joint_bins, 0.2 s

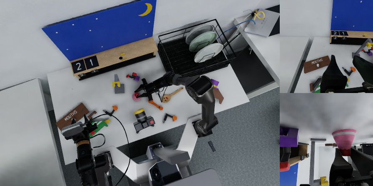R joints 19 118 -55 89 55 36, 302 -2 52, 1 86 -50, -100 1 0, 29. L joints -2 28 -32 8 35 -9, 215 307 265, 89 5 -45, 5 -100 -1, 49. Camera 23 72 1080, 26 -8 -96, -32 -95 0

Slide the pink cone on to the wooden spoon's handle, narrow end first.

128 127 128 127 128 130 0 128 128 128 128 128 128 129
